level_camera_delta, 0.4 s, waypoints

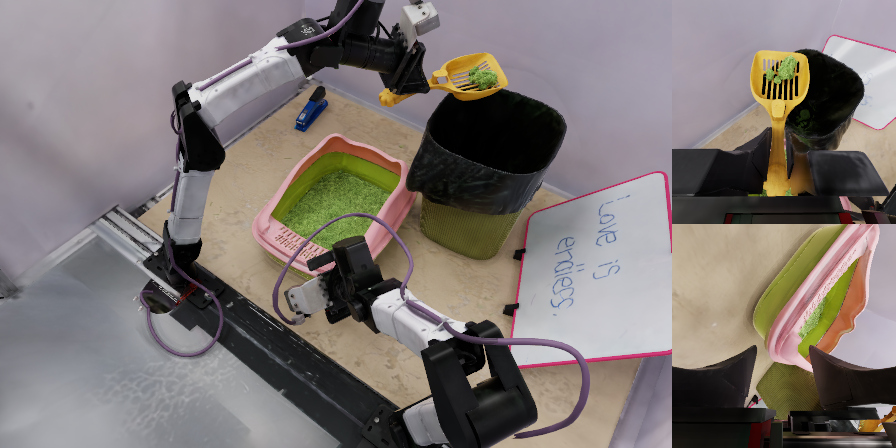R 18 842 563, -34 70 63, -33 -72 61, 79. L 165 558 806, 90 35 24, 24 6 -97, 22. Camera 938, 0 78 63, 100 0 0

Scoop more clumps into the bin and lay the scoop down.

R505490490499499500499 L520516500537515516478
